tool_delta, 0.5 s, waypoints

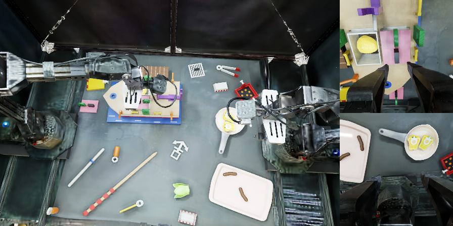R 270 665 206, -16 99 2, 4 -1 100, 61. L -127 761 347, 1 100 5, -3 5 -100, 28. Camera 899, 0 94 35, 100 0 0

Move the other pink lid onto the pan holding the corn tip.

R500500500500500500501 L500500534500499500499
